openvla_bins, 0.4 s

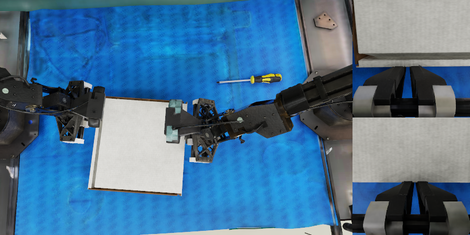R 32 46 729, -40 15 90, 7 -98 20, 0. L -219 4 746, 35 22 91, -8 98 -21, 0. Camera 771, 0 -21 -98

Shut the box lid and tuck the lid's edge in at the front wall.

122 128 129 128 128 128 0 128 128 128 128 128 128 0
